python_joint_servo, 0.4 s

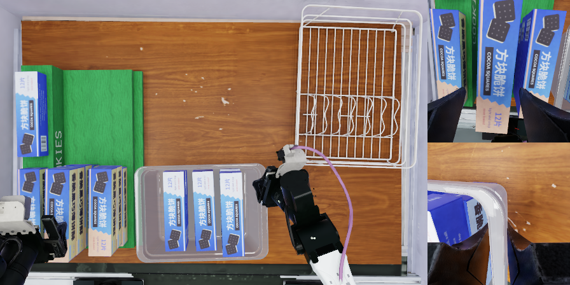R joints 22 94 62 -25 -11 29, 337 -115 105, 44 38 -82, 3 -91 -40, 17. L joints 10 73 87 -72 2 8, 260 358 270, 54 6 -84, 6 -100 -3, 67. Camera 452 8 971, -2 0 -100, 2 -100 0
right.servo_j([0.389, 1.636, 1.084, -0.432, -0.199, 0.506])
right.gripper.move(0.017)
left.servo_j([0.180, 1.276, 1.520, -1.253, 0.030, 0.139])
left.gripper.move(0.067)

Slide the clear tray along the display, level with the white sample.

right.gripper.move(0.001)
left.servo_j([-0.202, 1.332, 1.606, -1.427, -0.194, -0.144])
left.gripper.move(0.068)
